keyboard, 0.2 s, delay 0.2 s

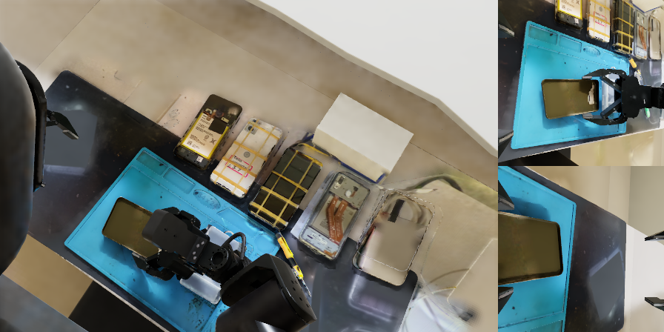R -177 842 173, -73 58 37, 46 1 89, 77. L -319 755 280, 62 71 -33, -47 0 -88, 89. Camera 872, 0 94 34, 100 0 0

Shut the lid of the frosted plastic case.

R> f6 x15
